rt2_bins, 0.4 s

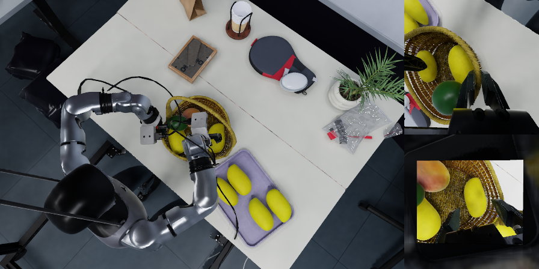R 362 -63 96, 49 -1 -87, 60 -72 35, 68. L 264 70 74, -5 -45 -89, -59 73 -34, 11. Camera 146 -216 1075, 20 18 -96, 65 -76 0

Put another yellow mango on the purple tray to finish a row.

0 143 128 98 125 127 129 40 128 128 128 128 128 128 255
